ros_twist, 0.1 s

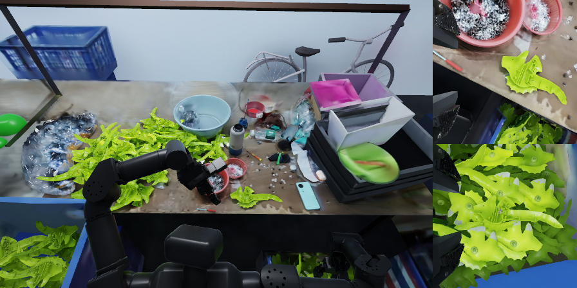R 130 -611 -206, -21 3 -98, 14 99 0, 56. L 393 -53 173, 17 -36 -92, -89 -46 2, 59. Camera -126 -47 1074, 68 -1 -74, 0 -100 1

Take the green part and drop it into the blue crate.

finished: true
